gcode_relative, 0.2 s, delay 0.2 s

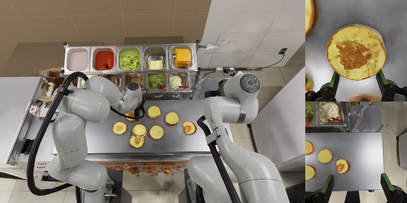R 349 -359 395, 46 -2 -89, 2 -100 3, 85. L 456 87 8, 0 2 -100, 100 -1 0, 70. Camera -184 -38 1189, 54 1 -84, -1 -100 -2

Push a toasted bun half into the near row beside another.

T2 G91 G1 X8.0 Y41.7 Z-0.3 A0.2 B-0.1 C5.1 S69.7
